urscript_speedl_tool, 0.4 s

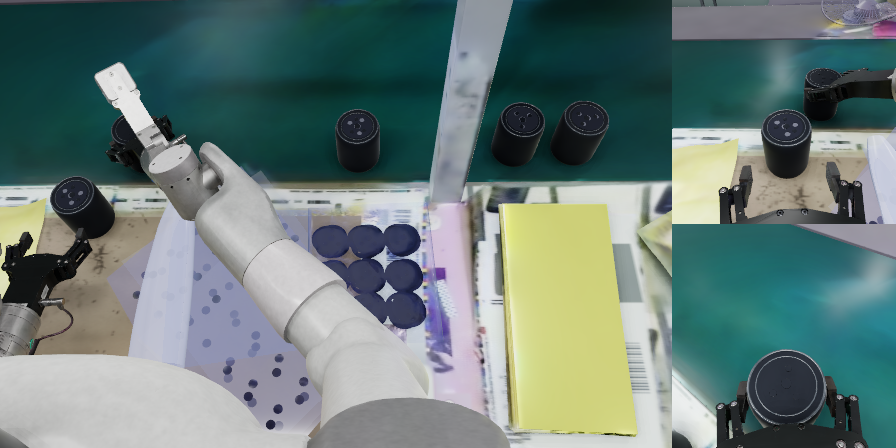R -362 787 579, -54 50 68, 78 0 62, 69. L -432 740 370, -4 36 93, 100 0 5, 70. Camera 853, -5 89 46, 100 5 0

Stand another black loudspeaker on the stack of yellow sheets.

speedl(in_tool([0.052, -0.004, -0.037, 0.00, 0.00, 0.00]), a=5) # right
rq_move(71) # right
speedl(in_tool([0.000, 0.000, 0.000, 0.00, 0.00, 0.00]), a=5) # left
rq_move(0) # left
